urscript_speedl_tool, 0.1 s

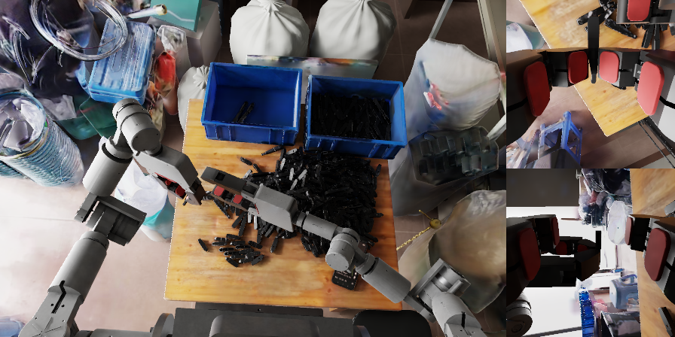R -130 1148 462, -88 17 44, 15 99 -8, 106. L -209 1171 426, 15 98 -9, 84 -18 -51, 3. Camera 1291, 0 91 41, 100 0 0

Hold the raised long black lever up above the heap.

speedl(in_tool([0.011, 0.006, 0.035, 0.00, 0.00, 0.00]), a=5) # right
rq_move(1) # right
speedl(in_tool([-0.001, 0.005, 0.001, 0.00, 0.00, 0.05]), a=5) # left
rq_move(255) # left
